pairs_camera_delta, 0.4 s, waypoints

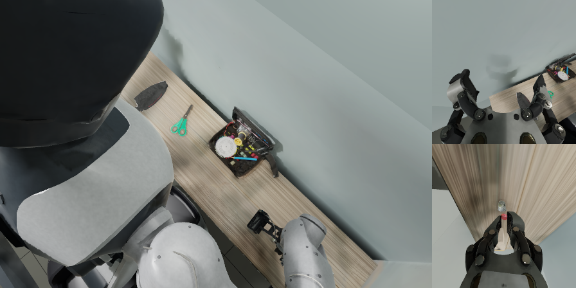R 214 317 903, -1 36 93, 63 -72 29, 11. L -286 -444 848, 90 -24 36, 36 88 -32, 121. Camera 994, 0 -35 -94

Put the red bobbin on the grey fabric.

R: position x=-99 y=-126 z=-2 rotation rx=+11.4 ry=-9.9 rz=+6.2 grip=-11
